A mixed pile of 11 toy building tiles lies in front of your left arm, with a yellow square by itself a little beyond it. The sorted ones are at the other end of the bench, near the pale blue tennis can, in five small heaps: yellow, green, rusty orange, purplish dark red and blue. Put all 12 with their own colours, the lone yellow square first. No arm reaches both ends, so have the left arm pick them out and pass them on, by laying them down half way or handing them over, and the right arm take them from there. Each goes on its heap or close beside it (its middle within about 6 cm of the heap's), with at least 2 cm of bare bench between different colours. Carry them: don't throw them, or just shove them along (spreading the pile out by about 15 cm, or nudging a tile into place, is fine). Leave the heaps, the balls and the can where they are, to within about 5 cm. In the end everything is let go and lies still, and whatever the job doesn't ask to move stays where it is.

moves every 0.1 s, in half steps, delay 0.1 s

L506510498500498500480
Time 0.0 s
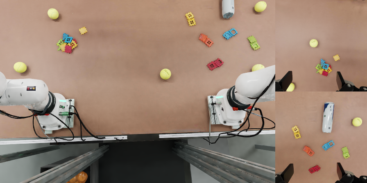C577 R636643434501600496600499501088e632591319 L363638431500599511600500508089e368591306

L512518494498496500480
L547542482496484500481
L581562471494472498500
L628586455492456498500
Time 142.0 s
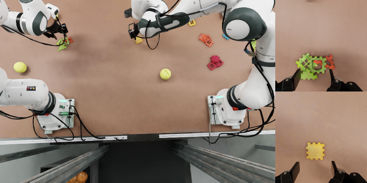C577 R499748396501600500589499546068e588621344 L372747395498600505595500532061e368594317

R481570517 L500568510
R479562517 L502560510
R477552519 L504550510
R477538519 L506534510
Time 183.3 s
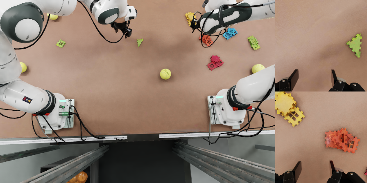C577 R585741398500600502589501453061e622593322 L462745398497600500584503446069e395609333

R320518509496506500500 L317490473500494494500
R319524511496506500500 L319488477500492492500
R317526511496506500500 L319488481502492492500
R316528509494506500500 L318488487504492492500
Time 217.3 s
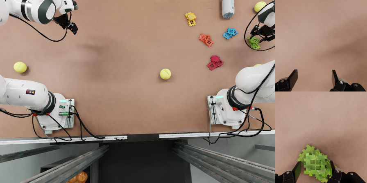C577 R692755397500600500589499454067e649600335 L395725392500600500588500453072e372589299

R496482496
R498450498
R496422496
R494392494
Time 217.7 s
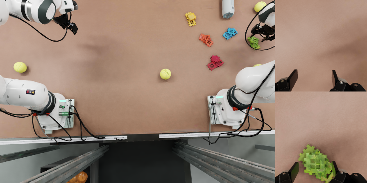C577 R692751397502600500589499454071e647598331 L395725392500600500588500453072e372589299

R490374492
R490370492
R488374490
R490408490
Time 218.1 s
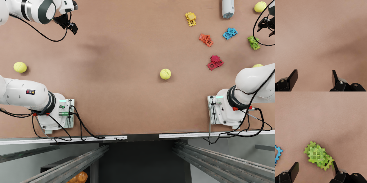C577 R692733398501600500589499454071e644592320 L395725392500600500588500453072e372589299

R492438490
R494472492
R496492494
R496502496
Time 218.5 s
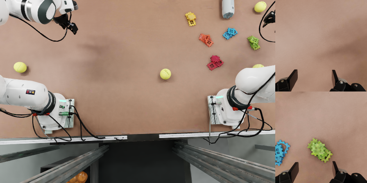C577 R691725397501600501589500454071e642590312 L395725392500600500588500453072e372589299

R498504496
hold
hold
hold
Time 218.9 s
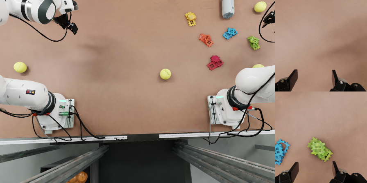C577 R691725396501600501589500454071e642590312 L395725392500600500588500453072e372589299

hold
R502500504
R502498504
R504498506
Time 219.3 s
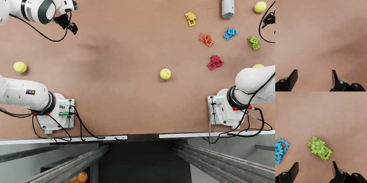C577 R691725396500600500589500454072e642590312 L395725392500600500588500453072e372589299

R504498506
R504500506
R502502504
R502504502
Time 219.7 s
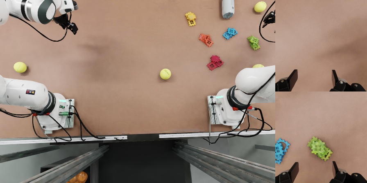C577 R691724396500600500589500454072e642590312 L395725392500600500588500453072e372589299

R500504500
R500504500
hold
hold
hold
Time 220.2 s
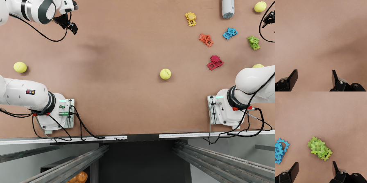C577 R691725396500600499589499454072e642590312 L395725392500600500588500453072e372589299

hold
hold
hold
hold
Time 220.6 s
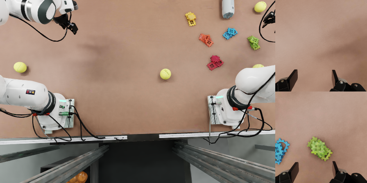C577 R691725396500600499589499454071e642590312 L395725392500600500588500453072e372589299

hold
hold
hold
hold
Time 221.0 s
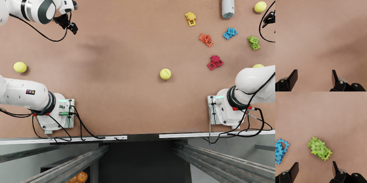C577 R691725396500600499589499454071e642590312 L395725392500600500588500453072e372589299

hold
hold
hold
hold
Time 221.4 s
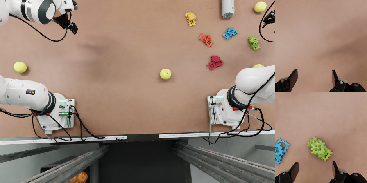C577 R691725396500600499589499454071e642590312 L395725392500600500588500453072e372589299

done
